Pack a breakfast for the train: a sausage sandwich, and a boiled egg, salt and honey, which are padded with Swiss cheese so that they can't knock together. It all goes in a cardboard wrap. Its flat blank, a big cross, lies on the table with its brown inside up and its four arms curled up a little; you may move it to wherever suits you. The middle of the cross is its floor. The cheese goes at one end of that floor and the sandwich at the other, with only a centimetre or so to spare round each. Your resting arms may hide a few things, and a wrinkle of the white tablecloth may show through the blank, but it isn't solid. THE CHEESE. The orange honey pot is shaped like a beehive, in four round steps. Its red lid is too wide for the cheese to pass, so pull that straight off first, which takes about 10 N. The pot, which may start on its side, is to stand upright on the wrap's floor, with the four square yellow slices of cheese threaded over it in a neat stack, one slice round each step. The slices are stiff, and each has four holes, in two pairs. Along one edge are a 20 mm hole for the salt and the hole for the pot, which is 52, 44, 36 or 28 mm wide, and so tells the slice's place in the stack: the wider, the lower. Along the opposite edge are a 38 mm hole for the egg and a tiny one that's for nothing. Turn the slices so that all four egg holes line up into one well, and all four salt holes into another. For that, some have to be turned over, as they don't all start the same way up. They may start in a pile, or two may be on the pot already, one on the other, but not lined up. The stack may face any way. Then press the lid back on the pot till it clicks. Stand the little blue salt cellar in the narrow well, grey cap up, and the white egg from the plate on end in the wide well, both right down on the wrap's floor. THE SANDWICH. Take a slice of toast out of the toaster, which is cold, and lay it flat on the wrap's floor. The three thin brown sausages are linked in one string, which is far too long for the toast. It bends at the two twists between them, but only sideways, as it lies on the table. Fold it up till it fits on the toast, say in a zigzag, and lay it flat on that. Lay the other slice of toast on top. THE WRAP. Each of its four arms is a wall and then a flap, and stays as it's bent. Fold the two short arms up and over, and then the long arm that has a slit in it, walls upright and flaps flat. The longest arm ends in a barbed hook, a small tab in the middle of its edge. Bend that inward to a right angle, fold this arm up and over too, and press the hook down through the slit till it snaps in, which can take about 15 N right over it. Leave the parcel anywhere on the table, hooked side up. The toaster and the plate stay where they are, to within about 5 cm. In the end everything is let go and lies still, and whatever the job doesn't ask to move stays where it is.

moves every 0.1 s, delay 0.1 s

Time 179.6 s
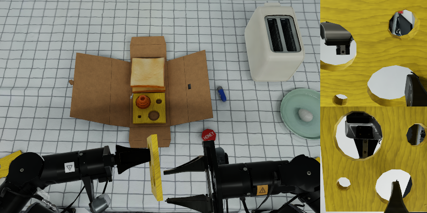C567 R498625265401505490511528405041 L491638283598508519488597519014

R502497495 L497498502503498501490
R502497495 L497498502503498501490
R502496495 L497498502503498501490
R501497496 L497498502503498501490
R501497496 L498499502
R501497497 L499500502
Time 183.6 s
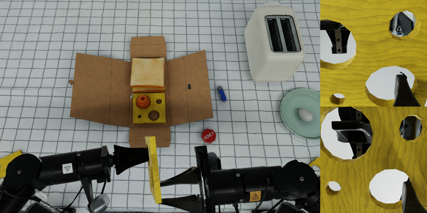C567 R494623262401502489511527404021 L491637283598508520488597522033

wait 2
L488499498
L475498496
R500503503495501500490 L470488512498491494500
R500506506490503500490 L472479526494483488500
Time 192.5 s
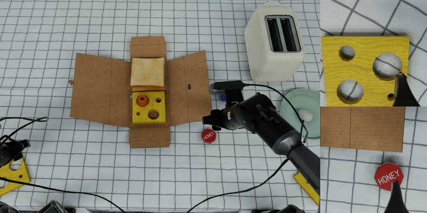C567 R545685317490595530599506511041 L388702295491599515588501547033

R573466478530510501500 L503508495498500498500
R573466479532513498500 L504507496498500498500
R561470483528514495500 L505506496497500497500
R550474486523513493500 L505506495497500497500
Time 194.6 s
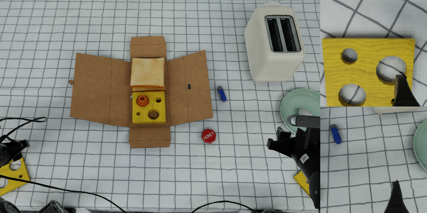C567 R577671307506572569600499492041 L387703295491599515588501548033

R499497501 L508510491496501496500
R498497501 L505505495497500497500
R499497501 L502502498499500499500
R499497501 L502502498
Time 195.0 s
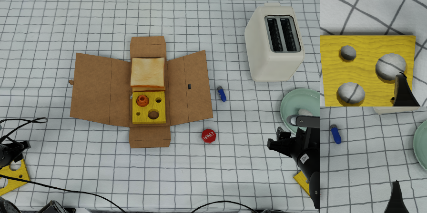C567 R577671307506571570600500492041 L388704294492599514588500548033

R499497501 L503502497
R499498501 L503502498
R499498501 L503502498
R499497501 L503502498
R499498501 L502502497
R499498501 L502502497
R499498501 L502502498
R499498501 L503502498
R499498501 L502502498
R499498501 L502502497
R499498501 L502502497
L503502498
L503502498
L502513498
L501524498
L501529498
L502529498
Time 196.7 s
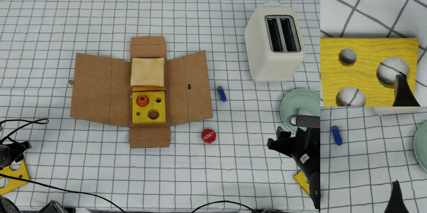C567 R577671307506571570600500492041 L387708294492599514588501548033

L503524498
L504521498
L504515497
L504510496
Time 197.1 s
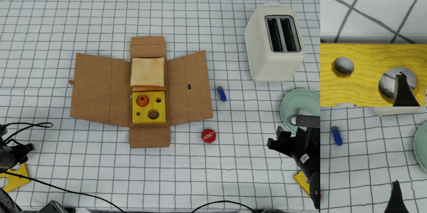C567 R577671307506571570600500492041 L387714295491599514588501548033

L505507496498501498500
L505506496498501498500
L505506495498501498500
L505506495498501498500
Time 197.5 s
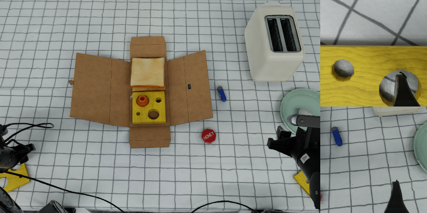C567 R577670307506571570600500492041 L386714295491599515588501548033

L505506495498500498500
L505506495498500498500
L505506495498500498500
L505506495498500497500
L505506496498500497500
L505506496498500498500
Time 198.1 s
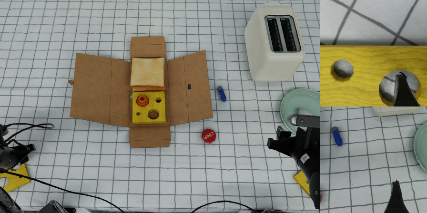C567 R577670307506571570600500492041 L387714295491599515588501547033

L505505495497500498500
L505505495497500498500
L507507493496500497500
L509510491495501496500
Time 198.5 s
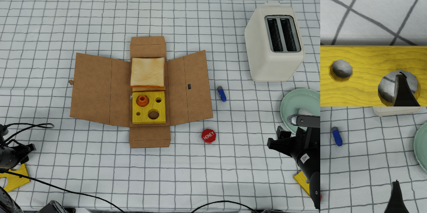C567 R577670307506571570600500492041 L387714295492599515588500548033

L509509491496501496500
L508508492496501497500
L505505494497501498500
L502502497499501499500
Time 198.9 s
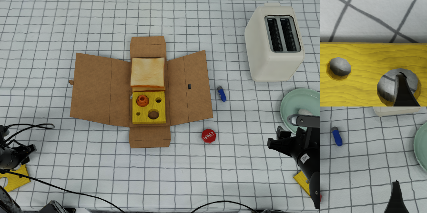C567 R577670307506571570600500492041 L387715294493599514588500548033

L502502497
L503502497
L503502497
L503502497
L503502497
L503502497
L503502497
L503502498
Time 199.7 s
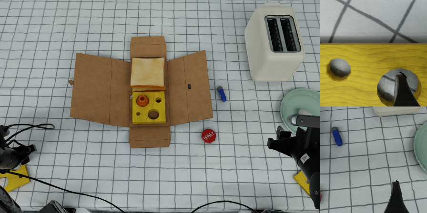C567 R577670307506571570600500492041 L387715294493599514588500547033

L503502498
L503502498
L502502497
L502502497
L502502498
L504503497
L505503496498499498500
L505503496498499498500
L503503497
L501502498
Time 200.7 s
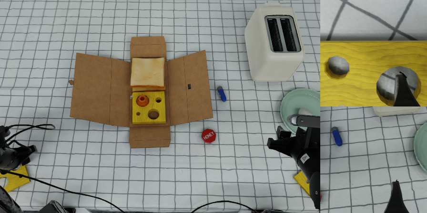C567 R577670307506571570600500492041 L388715294493599513588500547033

L500501499499500500500
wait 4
L500501499500500500467
L500501500500500500467
L500501500500500500482
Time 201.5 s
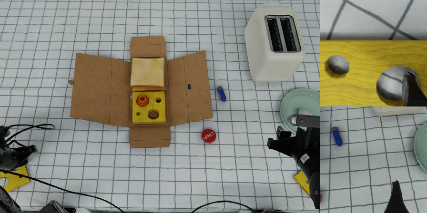C567 R577670307506571570600500492041 L388715294493599513588500548014

L500501499500500500492
L500500499500500500492
L500500500500500500492
L500487499
L500473499
L499461499
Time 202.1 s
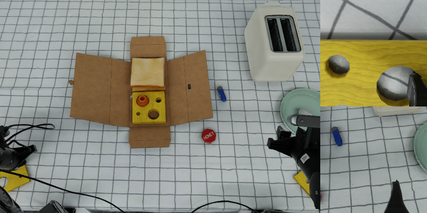C567 R577670307506571570600500492041 L388713294494599513588499548010

L499456499
L498469499
L498483499
L498493499
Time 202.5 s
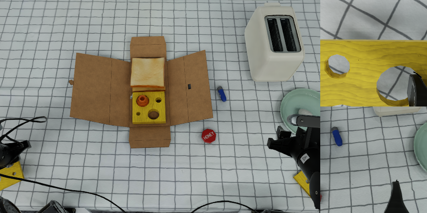C567 R577670307506571570600500492041 L389703294495599512588499547010

L497495500
L497495500
L497496500
L497495501
L497496501
L497496500
L497495501
L497496501
L497496501
L497495501
L509490505502509503492
L522484510504517505492
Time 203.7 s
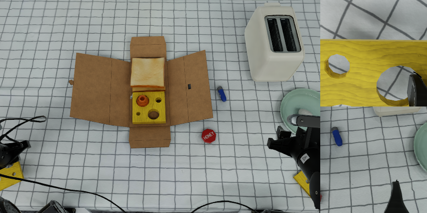C567 R577670307506571570600500492041 L389703294495599512588499547010

L544477517507533507492
L561474521509545507492
L573474524507554506492
L578475525506557505492
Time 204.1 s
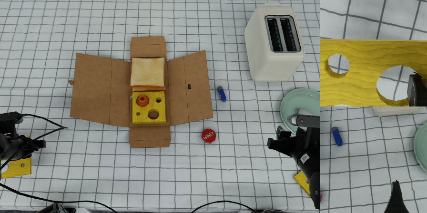C567 R577670307506571570600500492041 L406695300496597523600503504010

L581478527503557503492
L582479529501556502492
L583485529498553502492
L584490528496551502492
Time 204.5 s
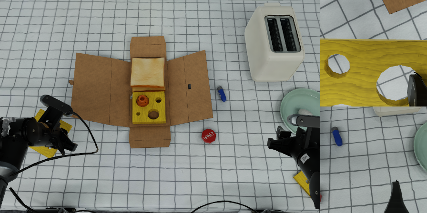C567 R577670307506571570600500492041 L429690308506597523587506450009

L585496527495546502492
L585500527495543502492
L584506527495539502492
L583509527496537501492
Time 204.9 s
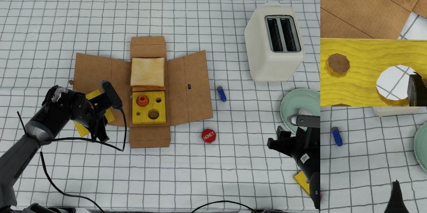C567 R577670307506571570600500492041 L456689318512599512550504413009

L580513525497533501492
L577515523498530500492
L559518517499522499492
L541521511499515499492
